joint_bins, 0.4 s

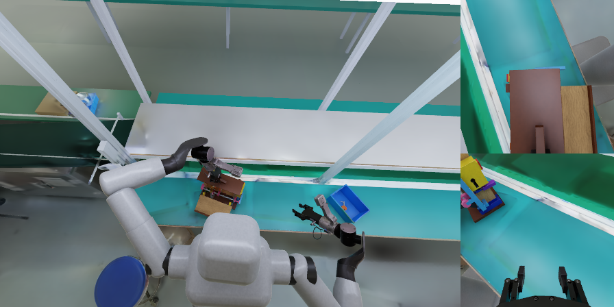R joints -52 38 50 -116 30 31 63, 277 -357 163, 54 56 -62, 60 -78 -18, 48. L joints -121 34 120 -100 -51 31 -62, 378 74 262, -7 -25 -97, -95 30 -1, 12. Camera 12 8 1196, 49 1 -87, 6 -100 2

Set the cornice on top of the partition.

128 128 128 128 128 128 128 174 127 121 132 138 124 123 126 0
